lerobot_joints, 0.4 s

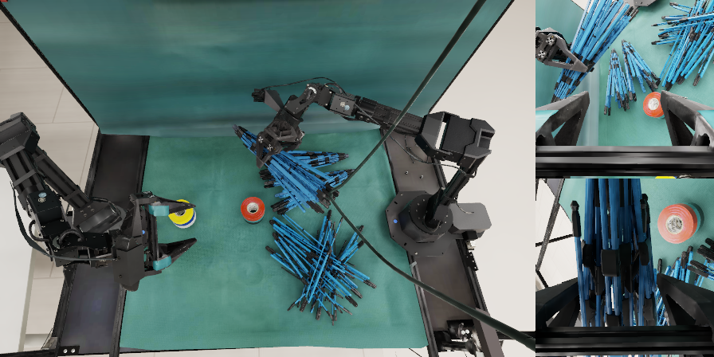R joints -28 11 -9 41 73 12, 100 5 277, -43 51 -74, 51 -53 -67, 60. L joints -53 -30 26 61 76 -34, -89 167 369, 31 -84 -45, -77 5 -63, 70. Camera -287 19 980, 43 -2 -90, -4 -100 0
{"right_j1.pos": -27.8, "right_j2.pos": 10.6, "right_j3.pos": -8.6, "right_j4.pos": 40.7, "right_j5.pos": 72.8, "right_j6.pos": 12.1, "right_grip.pos": 86, "left_j1.pos": -52.6, "left_j2.pos": -30.0, "left_j3.pos": 26.1, "left_j4.pos": 61.4, "left_j5.pos": 76.1, "left_j6.pos": -33.5, "left_grip.pos": 99}

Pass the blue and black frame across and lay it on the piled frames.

{"right_j1.pos": -28.9, "right_j2.pos": 15.8, "right_j3.pos": -17.0, "right_j4.pos": 31.8, "right_j5.pos": 85.4, "right_j6.pos": 1.7, "right_grip.pos": 27, "left_j1.pos": -57.3, "left_j2.pos": -15.6, "left_j3.pos": 12.6, "left_j4.pos": 60.2, "left_j5.pos": 85.2, "left_j6.pos": -53.1, "left_grip.pos": 100}
